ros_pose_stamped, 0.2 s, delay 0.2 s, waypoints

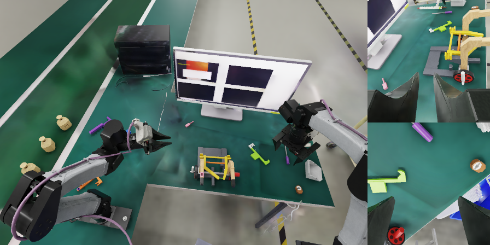R 338 -269 111, 4 -23 -97, -71 -69 13, 87. L 260 212 212, 35 -94 -2, -92 -33 -23, 19. Camera -141 80 869, 60 11 -79, 18 -98 0
right_pose: {position: {x: 0.3384, y: -0.2687, z: 0.1105}, orientation: {x: 0.917, y: -0.382, z: 0.066, w: 0.100}}
right_gripper: {position: 0.0870}
left_pose: {position: {x: 0.2600, y: 0.2119, z: 0.2119}, orientation: {x: 0.536, y: -0.472, z: 0.616, w: 0.332}}
left_gripper: {position: 0.0194}

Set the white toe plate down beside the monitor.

right_pose: {position: {x: 0.3422, y: -0.3190, z: 0.1063}, orientation: {x: 0.815, y: -0.546, z: 0.116, w: 0.159}}
right_gripper: {position: 0.0867}
left_pose: {position: {x: 0.2593, y: 0.2118, z: 0.2115}, orientation: {x: 0.538, y: -0.471, z: 0.615, w: 0.332}}
left_gripper: {position: 0.0188}
